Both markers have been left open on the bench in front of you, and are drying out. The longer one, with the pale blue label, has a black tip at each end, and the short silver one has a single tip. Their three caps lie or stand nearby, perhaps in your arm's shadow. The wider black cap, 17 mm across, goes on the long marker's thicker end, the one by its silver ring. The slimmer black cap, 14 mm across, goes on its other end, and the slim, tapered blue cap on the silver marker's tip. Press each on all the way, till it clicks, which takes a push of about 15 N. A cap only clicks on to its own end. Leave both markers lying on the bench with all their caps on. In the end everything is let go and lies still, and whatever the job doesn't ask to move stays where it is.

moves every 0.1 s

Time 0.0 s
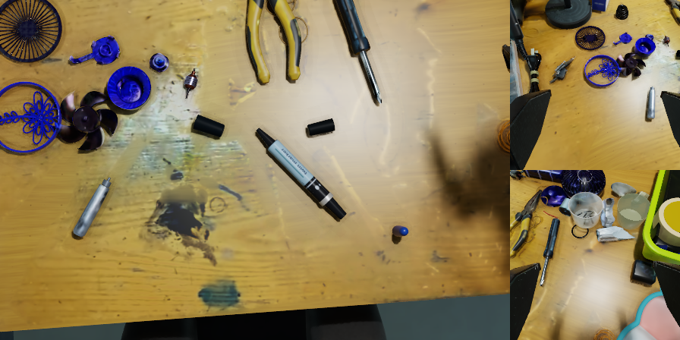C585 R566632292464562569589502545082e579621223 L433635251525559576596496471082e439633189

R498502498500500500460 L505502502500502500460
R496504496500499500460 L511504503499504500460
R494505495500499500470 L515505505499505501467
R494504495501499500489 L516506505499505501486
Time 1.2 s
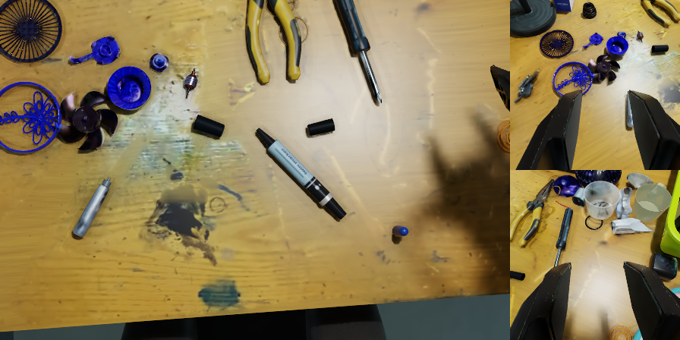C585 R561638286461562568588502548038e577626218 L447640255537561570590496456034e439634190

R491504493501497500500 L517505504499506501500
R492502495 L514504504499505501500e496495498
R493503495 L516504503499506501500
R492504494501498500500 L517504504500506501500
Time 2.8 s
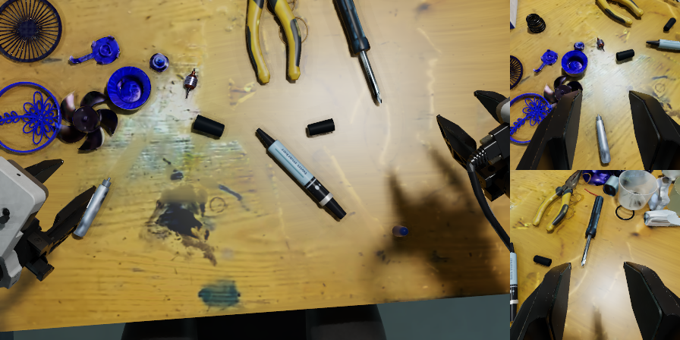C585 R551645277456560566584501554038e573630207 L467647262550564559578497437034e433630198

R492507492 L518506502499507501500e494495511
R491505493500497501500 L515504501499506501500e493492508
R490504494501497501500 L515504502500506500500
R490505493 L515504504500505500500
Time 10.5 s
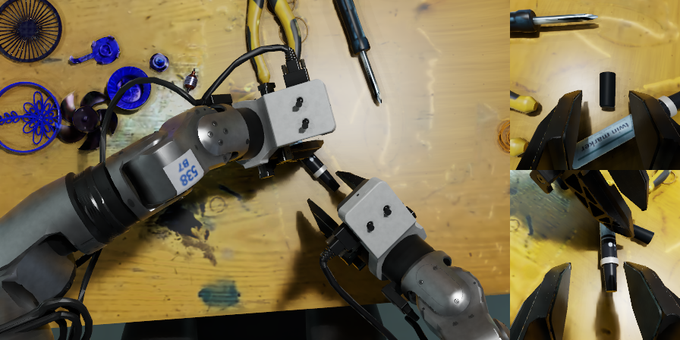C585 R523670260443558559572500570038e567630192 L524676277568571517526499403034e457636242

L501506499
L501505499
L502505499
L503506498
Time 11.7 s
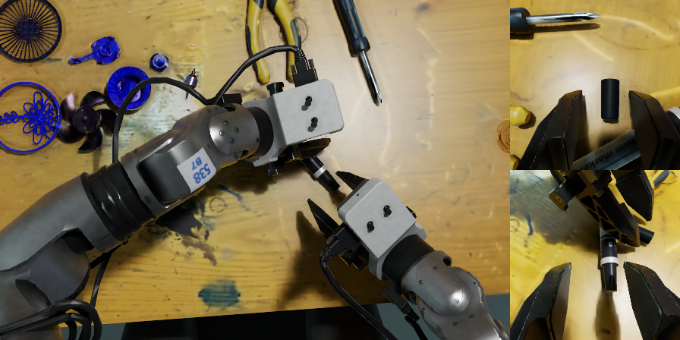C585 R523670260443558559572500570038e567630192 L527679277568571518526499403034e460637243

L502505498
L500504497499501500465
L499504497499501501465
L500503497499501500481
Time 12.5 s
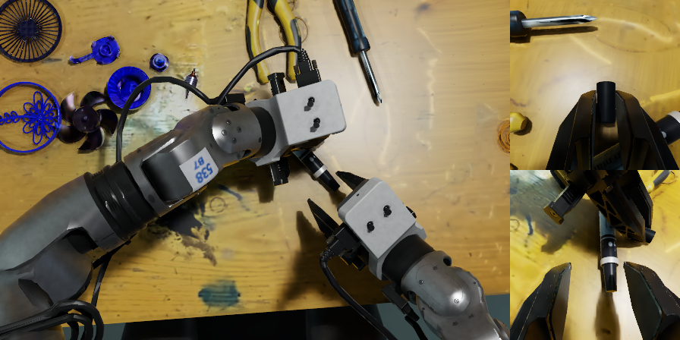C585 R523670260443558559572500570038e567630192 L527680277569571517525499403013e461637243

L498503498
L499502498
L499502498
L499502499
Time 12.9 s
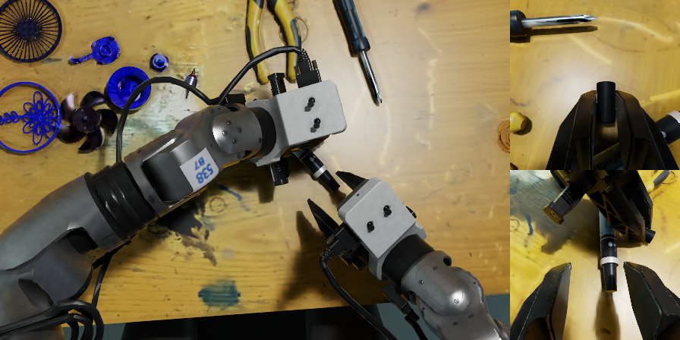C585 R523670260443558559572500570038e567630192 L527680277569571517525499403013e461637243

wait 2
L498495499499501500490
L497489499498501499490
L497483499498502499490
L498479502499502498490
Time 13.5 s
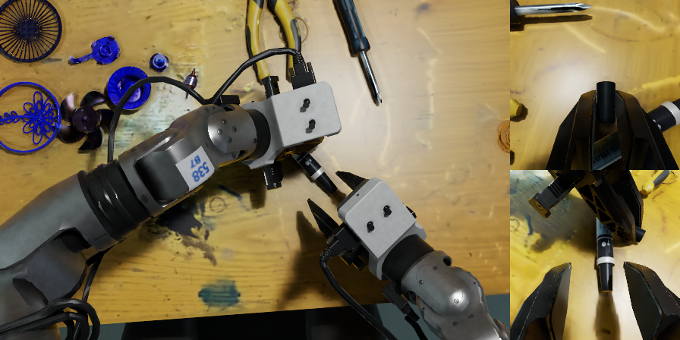C585 R523670260443558559572500570038e567630193 L525679276567573513524496403013e459636243

L501478504500502496490
R499500502 L499479503499502496490
R498500504 L494480503499502496490
R498501505 L492479503499503496490
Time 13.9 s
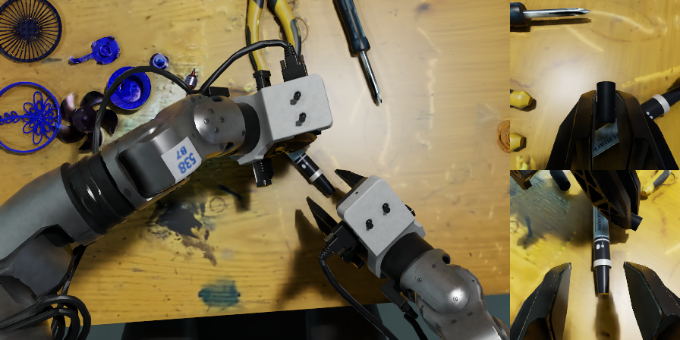C585 R523670260443558559572500570038e567631193 L522675275567573509522492403013e457634244

R498502505 L493479502499503496490
R498502505 L493479502498504496490
R498502505 L493479502498504496490
R499501504 L495482503499503496490
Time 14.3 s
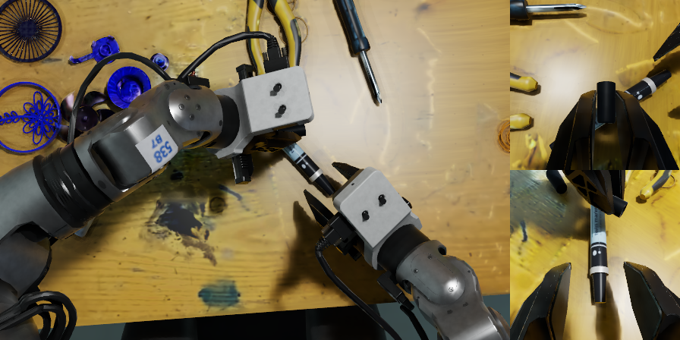C585 R522671262444558559572499570038e567632195 L518671274568573502518486403013e453631245

R498502504 L494484503500502496490
R497502506 L492485503499502496490
R496503507 L489485503499503496490
R496503507 L490485503499504495490
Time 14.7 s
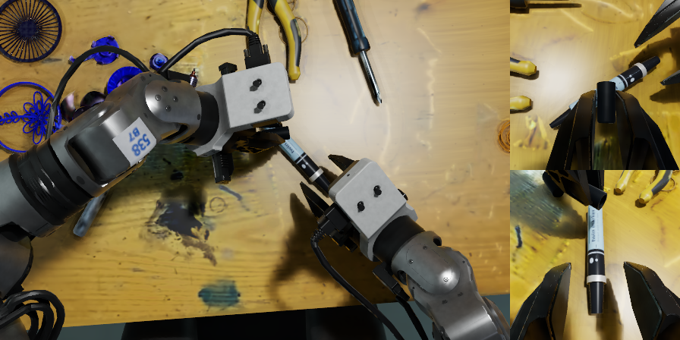C585 R521671264443558559572499570038e566634197 L513670273569573497515481403013e450629245

R496504506 L489485503500503495490
R496504507 L489485504499503496490
R497503505 L491486504500503496490
R498503505500499500500 L491487504500503496490
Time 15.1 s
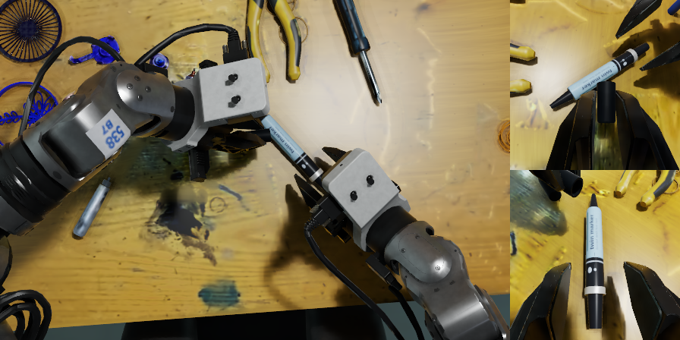C585 R520672266443558558572500570038e565635199 L509668272570571491511477403013e446627244

R497504505 L489489504500502496490
R496504506 L487489504499503497490
R496503505 L487489503499503497490
R496503505 L486490503499503497490
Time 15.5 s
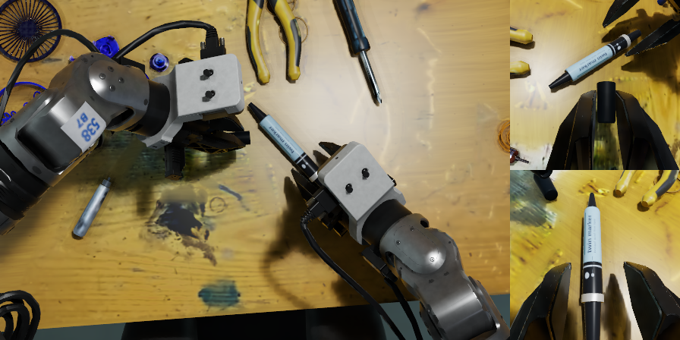C585 R519674268443558558572500570038e564637201 L503667271570570485508472404013e444625243

R496503506 L486490503499503497490
R497502505 L489490504500503497490
R497502504 L490490505501502497490
R497502504 L490490505501502498490
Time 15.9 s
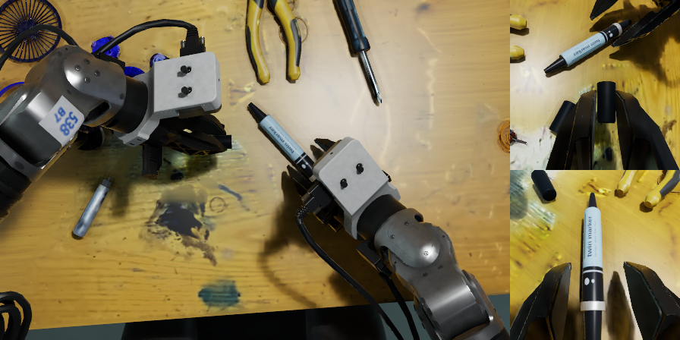C585 R518675269443558558571501570038e564637202 L499666270570568480505467406013e442623242

R497501504 L489490506
R498501504 L490490505502502498490
R497501504 L491490505502502498490
R497501504 L492491506502501498490
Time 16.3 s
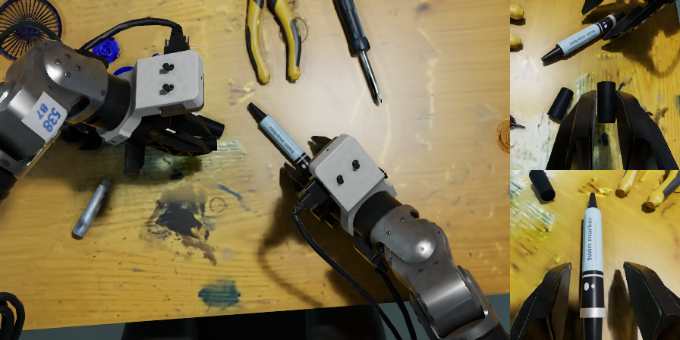C585 R518676270443558558571501570038e563638203 L495665269570567477503464407013e440622242

R498500503 L492491506502501498490
R498500503 L492491506502501498490
R498500504 L493491506503501499490
R498500504 L494492506503501499490
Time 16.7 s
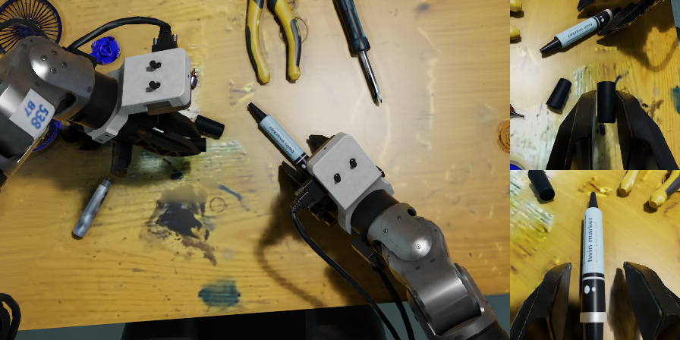C585 R517677270443559558571501570038e562638204 L493664269570567475502462407013e439622241

R498499503 L495492506503501499490e499500499
R498499503 L495492507503501498490
R499499503 L495492508503500498490
R499499503 L497492507503500498490
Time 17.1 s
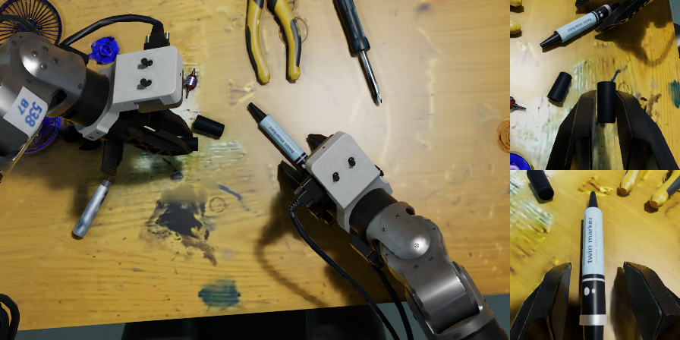C585 R517677270443559558571501570038e562639204 L491664269570567474501462408013e439622241

R498499504 L499493506503500498490
R497500504 L499493506504500499490
R497502503 L499493506504500499490
R498502503 L499493506504500499490
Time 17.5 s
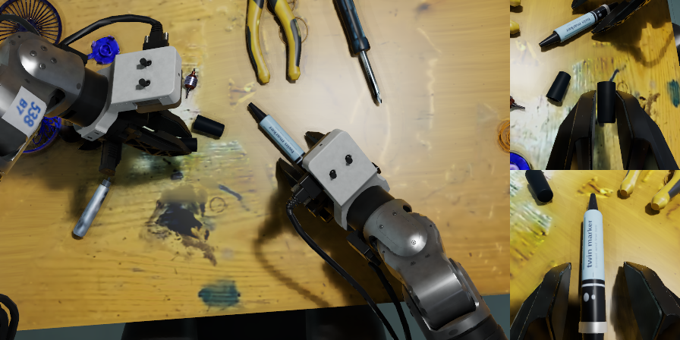C585 R516678271443558558571501570038e562639205 L491664269570567473501462408013e439622241

R498502504 L500494506504500498490
R498502504 L500495506503500499490
R497502503 L500496504
R497502503 L499498502
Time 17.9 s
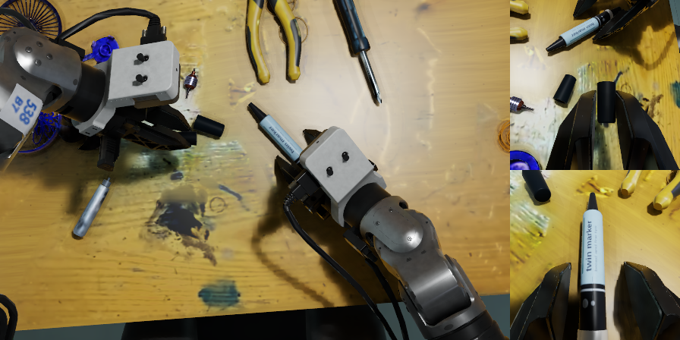C585 R516679272443558558571501570038e561640206 L491662270570567475501464407013e439621241

R498501503
R499500502500500500462
R500500501500500500462
R500500501500500500478
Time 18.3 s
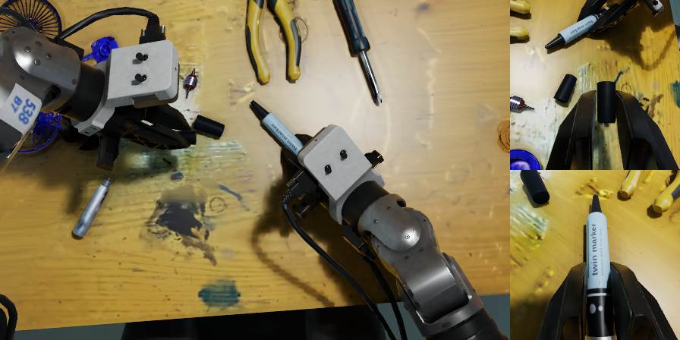C585 R515679272443558558571500570016e561640206 L491662271570567475501464407013e439621241

R500500501500500500485
R500500501500500500485
R500500500500500500485
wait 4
R499492500501496499490
R499484500503492497490
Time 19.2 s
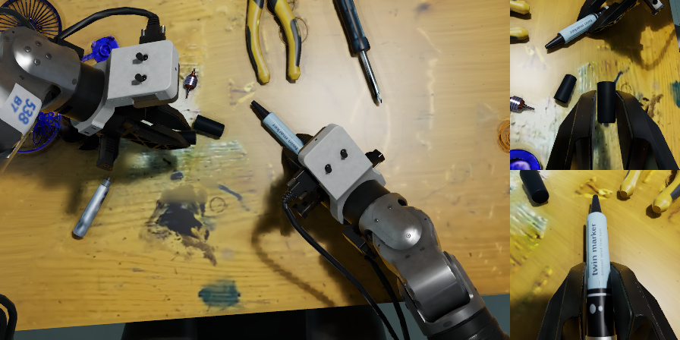C585 R516678272443559557570499572016e562639207 L491662270570567475501464407013e439621241

R498480500506486496490
R497482500508482495490
R497485500509481495490
R496485500511480496490
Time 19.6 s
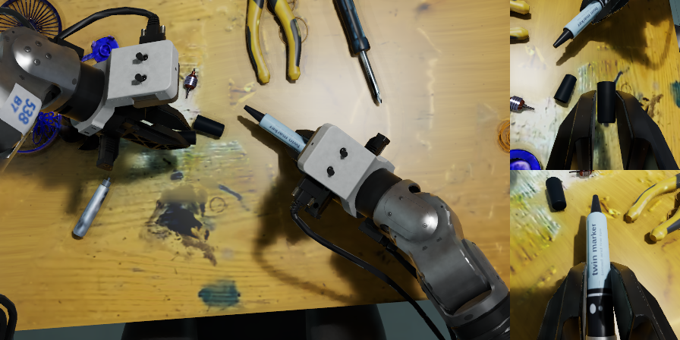C585 R515673272435558549553488584016e567636211 L491662270570567475501464407013e439621241

R495485499511479496490
R496486500511479496490
R496487500511480497490
R496487500511480497490
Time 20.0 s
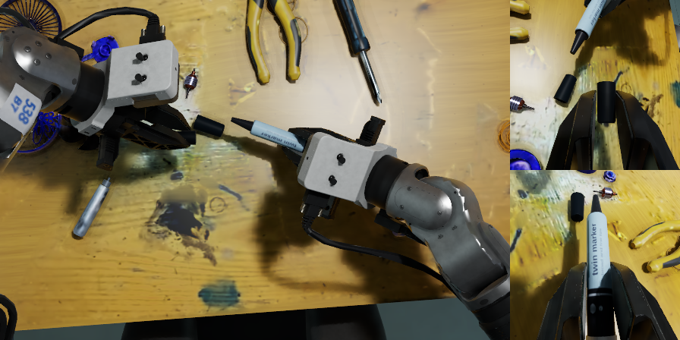C585 R513668271427556538529475592016e571633215 L491662270570567475501464407013e439621241

R495487500512480498490
R495487500512480498490
R493485499511481499490
R492482500511482500490
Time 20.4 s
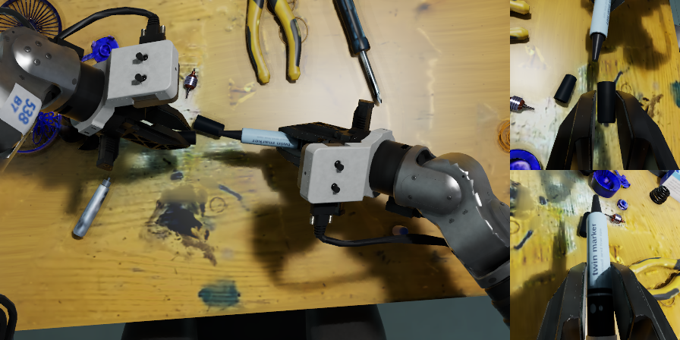C585 R511663271420553527506463593016e572631220 L491662270570567475501464407013e439621241

R495487500507488500490
R499494501504495500490
R501498502
R501498503
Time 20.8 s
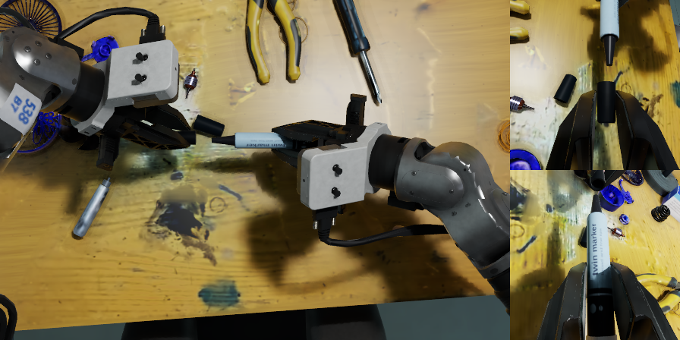C585 R509662270418553523499459591016e573631221 L491662270570567475501464407014e439621241

R502498503
R501497503
R501498503
R501498503
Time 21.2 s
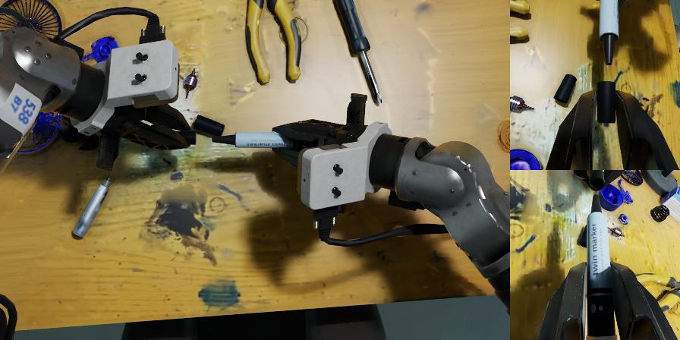C585 R510662270418553523499459591016e573631221 L491662270570567475501464407014e439621241

R501498502
hold
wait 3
R498500500 L502500500500500499490
R497500500 L503500500500500498490
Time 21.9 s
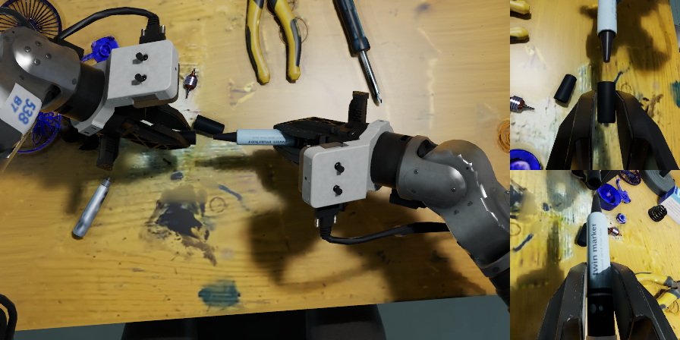C585 R510661271418552524499458591016e573631222 L491662271570567475501465407014e439621241

R495501500 L505500500
R493501499 L507500500
R493502498 L508501500
R493502498 L509501500
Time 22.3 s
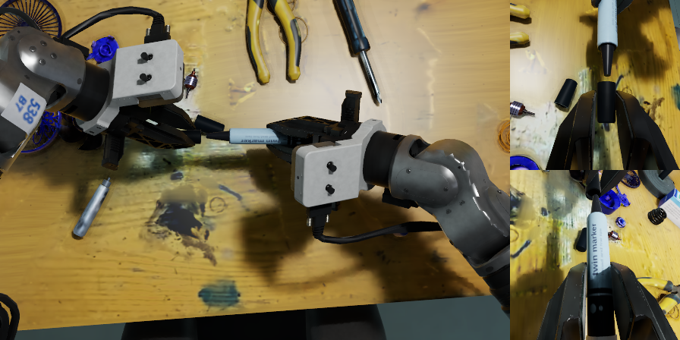C585 R508661271418552524500458591016e572631222 L492662271571566476501465406014e440622242

R493502499 L509500499
R491500499 L509500499
R491499499 L509500499
R492499499 L509500500
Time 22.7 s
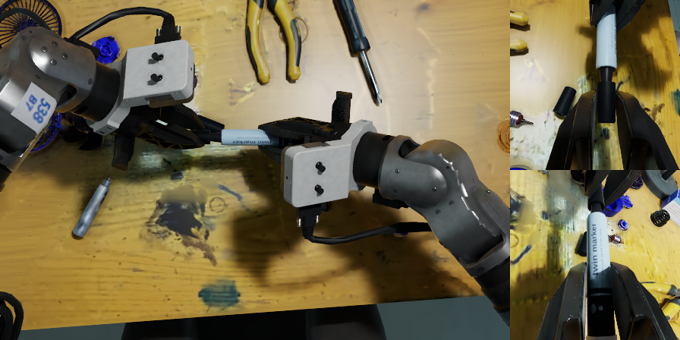C585 R506662271418553524499458591016e571632223 L494662271571566476501465406014e441622242

R492499499 L509500500
R490498499 L510499500500500498490
R490498499 L510499500
R489497498500499502490 L512498500
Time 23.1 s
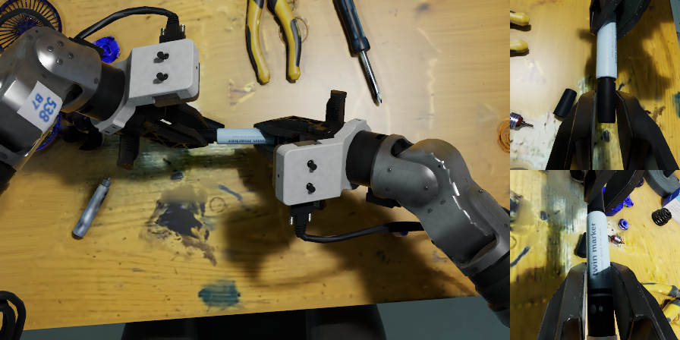C585 R505662271420555524499459591016e570633223 L495663271571567476502464407014e441622243

R487496497501498504490 L514496500500500497490
R485494496501498504490 L516495500500500496490
R483493495501497505490 L519494500501501495490
R481491494501497505490 L521492500501502494490
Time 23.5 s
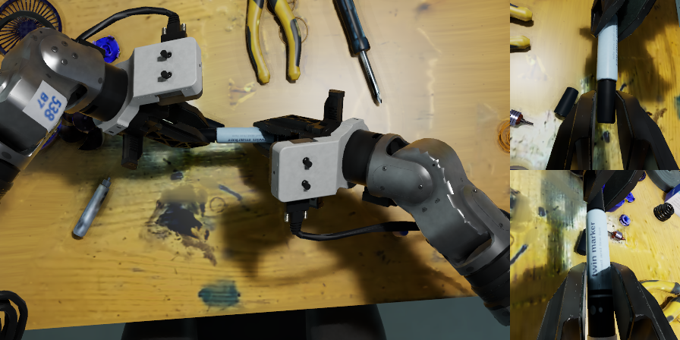C585 R505663272421556525500460592016e570633224 L495663271570568477506463407014e442622243

R479489494501496506490 L522491500502502493490
R478488493502496507490 L524490499502503492490
R500500500500500500490 L500500500500500500490
R500500500 L500500500
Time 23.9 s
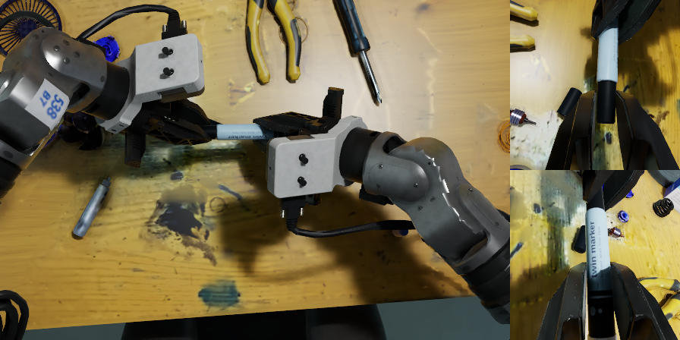C585 R505664273422557526501460591016e569633224 L496663272570568479508463407014e442622243

R498499498 L503499500
R497500498 L503500501
R498499498 L502500500
R499499498 L500500500
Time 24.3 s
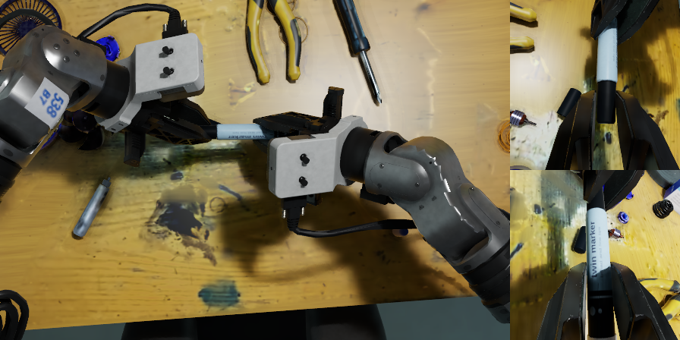C585 R505664273422557526501460591016e569633224 L496663272570568478507463407014e442622243

R501499498 L499500500
R502500498 L497500500
R502500498 L496501500
R502500499 L496502501
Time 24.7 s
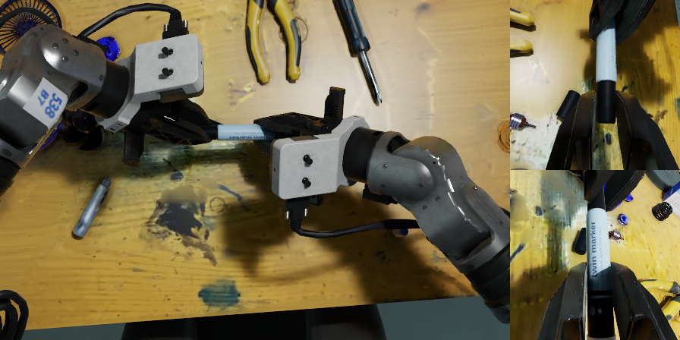C585 R505663272421556525500459591015e570633224 L496663272570567477505464407014e442622243

R502501499 L496502501
R502501499 L496502501
R502502499 L497502501
R502502499 L497503501
R502502500 L497503501
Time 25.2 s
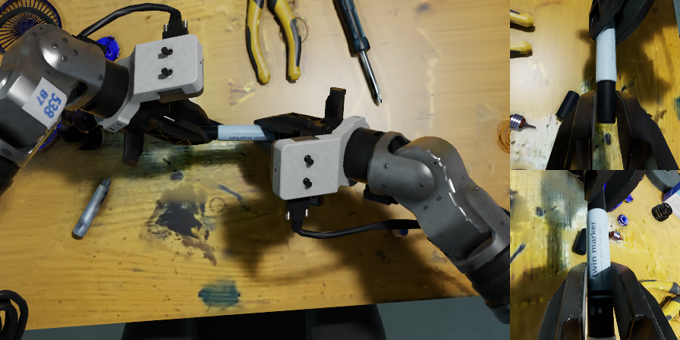C585 R505663272421556525500459591016e570633224 L496662272571567477504464407014e442622243

R501502500 L497502500
R501502500 L497502500
R501502500 L497502500
R501502500 L497502501
R501501500 L497502501
L497502500
R501501500500501499522 L497502500
R501501500500501499522 L497502500
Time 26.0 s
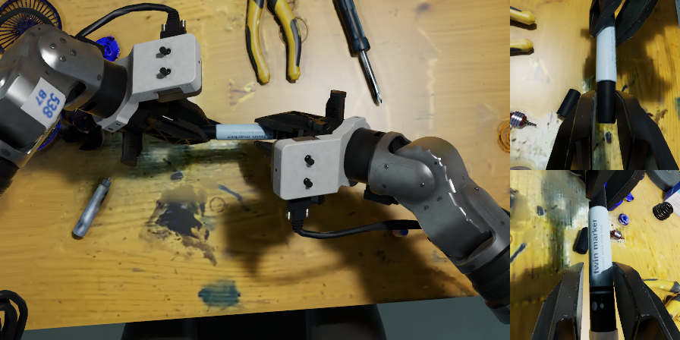C585 R505663272421556525501460592027e570633224 L495663272570568478506464407013e442622243

R501501500500501499517 L498502500
L504499498
L503499498
L503499499
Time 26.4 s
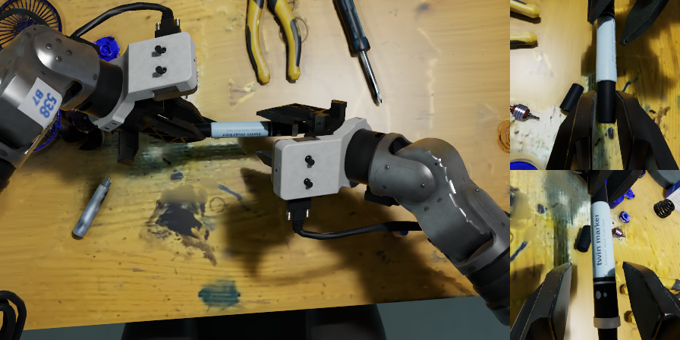C585 R506664272422557525501460592037e570633224 L494663272570568479507464407013e441622243

L503499499
L496499499
L489498499
L484498499
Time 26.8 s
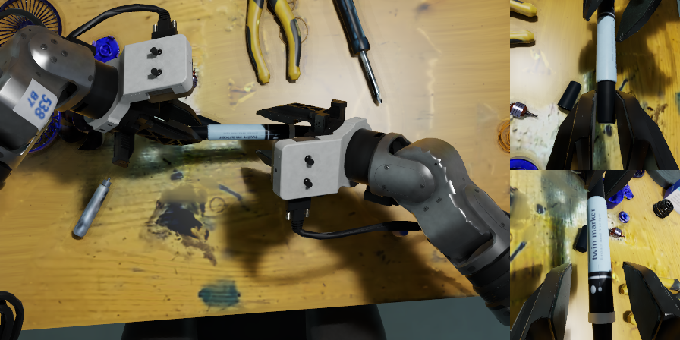C585 R505663272422557526501460592037e570633224 L493663272570568478506463407013e440622242

L488499500
L488499500501498500490
L485499499
L483498498
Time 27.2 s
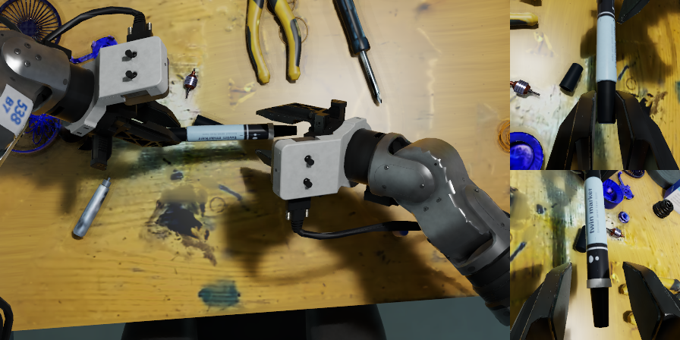C585 R505663272422557526501460592037e570633224 L487663271570568479508464407013e438621240

L485496498501499498490
L484497498
L490497499
R499501500497502500500 L489497499500497498490
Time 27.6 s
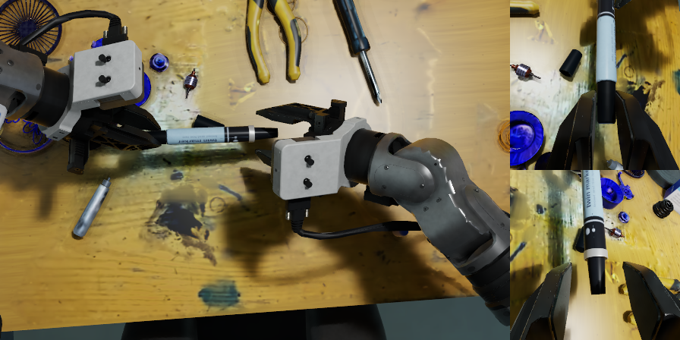C585 R505664272422557526501460592037e570633224 L483663271571568480508464407013e435620237

R498503501495504500500 L487498498500495498490
R497504501493505500500 L484498497501494498490
R496503500493506500500 L485497498502495497490
R497503500493506500500 L485497499502495497490
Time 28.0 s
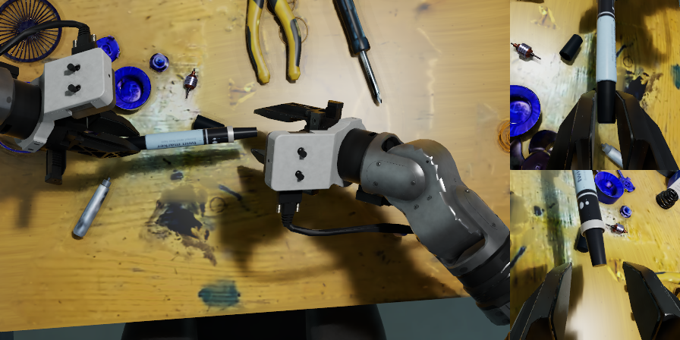C585 R505665273424559527507467594037e568634224 L478663269573566484513464408013e432619233

R497503500493506500500 L485497499501495497490
R497504501492506500500 L483497498501494497490
R496504501492505500500 L483498497501494497490
R497503500493505500500 L484497497501494497490
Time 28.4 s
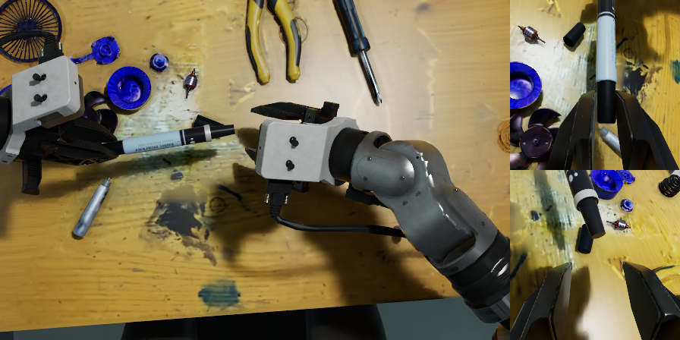C585 R504666273426561527514475596037e567635225 L472663268576564489517464408013e430618229

R497503500493505500500 L485497498501495498490
R498502500495504500500 L488497499501496498490
R498502500495503500500 L489498499501497498490
R498502500496503501500 L489498499501496499490
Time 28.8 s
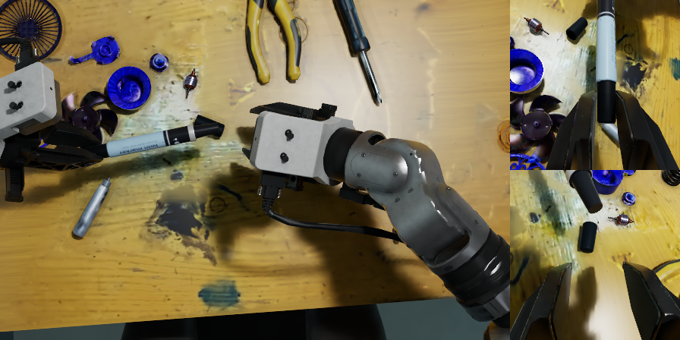C585 R503667273427563527519481596037e565636225 L469663267578562492520464409013e428618227

R497502500496503501500 L487499499501496499490
R497502501496503501500 L488499499501496499490
R498502501496504500500 L489498499501497499490
R499501501496503501500 L490498499
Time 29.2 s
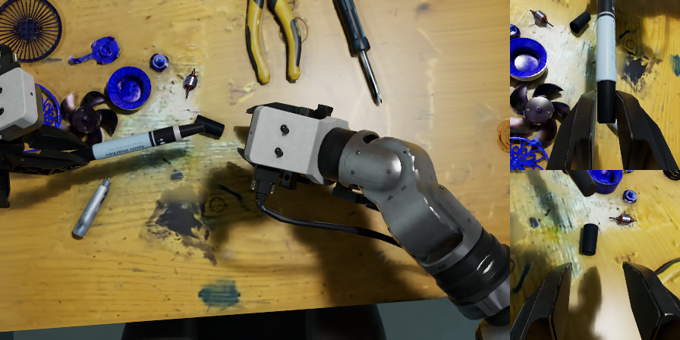C585 R502668273428564527523486596037e564637226 L465662267579562495522465409013e428617225

R499501500496503501500 L491498499500497499490
R498500501497502501500 L491499499500497499490
R498501501497502500500 L491499499500497499490
L491499499
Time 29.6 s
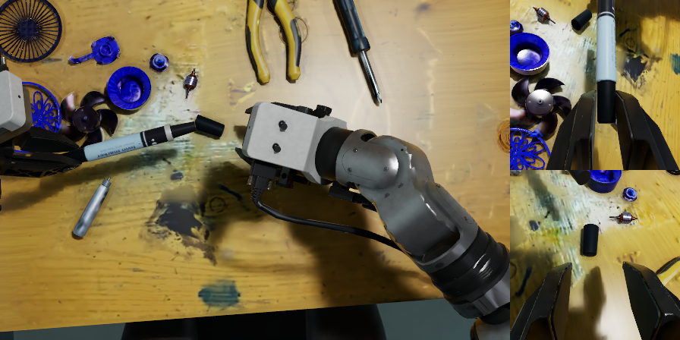C585 R502668274428564526525489596037e563638226 L463662266580560497523465409013e427617224

R499501501498502500500 L492499499
L493499499
R498501501497502501500 L495499500
R498502501497502501500 L495499500
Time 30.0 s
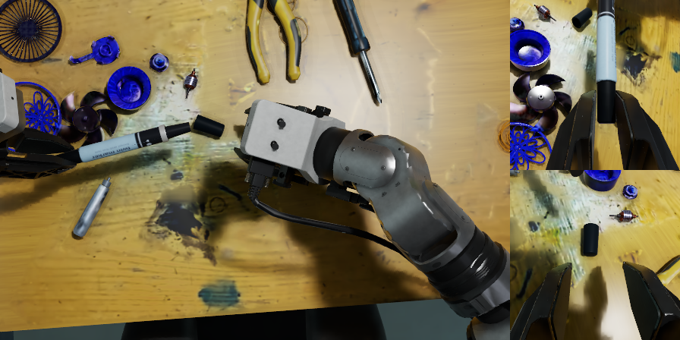C585 R501669274428565526527491596037e562638226 L462662266580560497523465409013e427617224

R497502501496503501500 L496499500
R498503501496503501500 L496499500
R497502501496503501500 L498500500
R497503501496503501500
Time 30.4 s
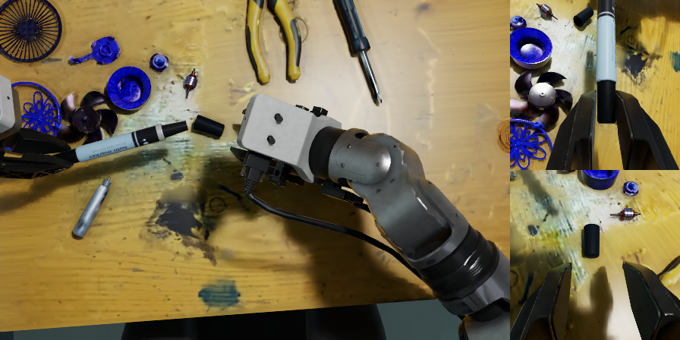C585 R500670274429565526531496595037e561639226 L462662266580560498524465410013e427616223

R497503501497503501500
R497503502497503501500
R498503502496503501500
R498502501497502501500
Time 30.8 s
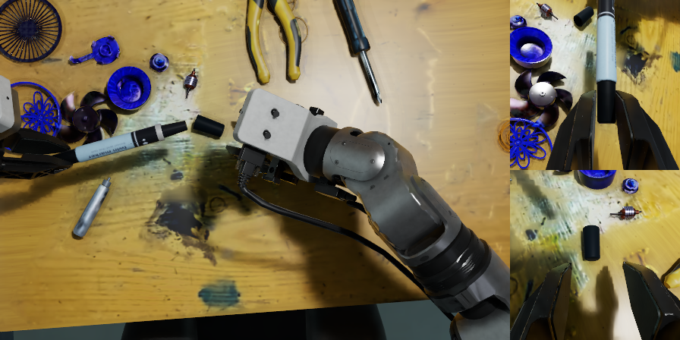C585 R500671274429565526534500594037e559640227 L462662266580560498524465410013e427616223

hold
hold
hold
R494503500500499500500
R488507501500498501500
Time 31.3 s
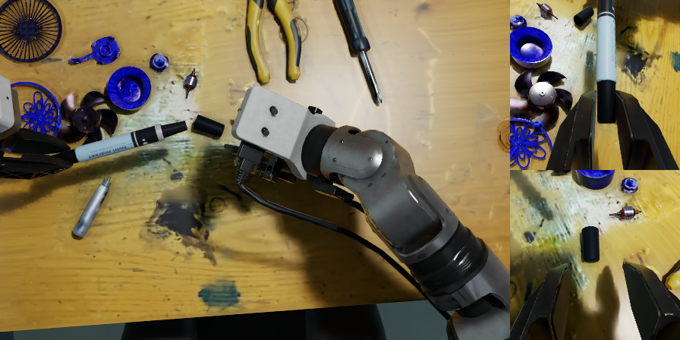C585 R499672275429565526535501594037e558640227 L462662266580560498524465410013e427616223

R485512501500497500500
R487513502500497500500
R490512502501497500500
R494508501
